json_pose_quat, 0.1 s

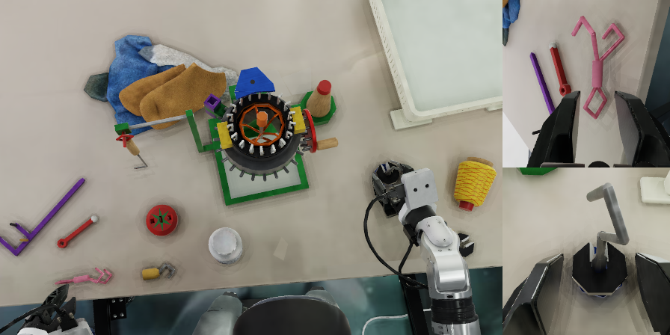R 314 -221 24, 83 24 -50, 28 -96 0, 53. L 119 343 47, 72 -22 -65, -69 -16 -71, 26. Camera 90 39 927, 26 -1 -96, -4 -100 0
{"right": {"position": [0.314, -0.221, 0.024], "rotation": [0.069, -0.858, -0.123, -0.495], "gripper": 0.053}, "left": {"position": [0.119, 0.343, 0.047], "rotation": [0.183, -0.662, 0.622, -0.375], "gripper": 0.026}}

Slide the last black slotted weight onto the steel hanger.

{"right": {"position": [0.313, -0.222, 0.023], "rotation": [0.072, -0.858, -0.121, -0.493], "gripper": 0.056}, "left": {"rotation": [0.184, -0.662, 0.622, -0.375], "gripper": 0.027}}
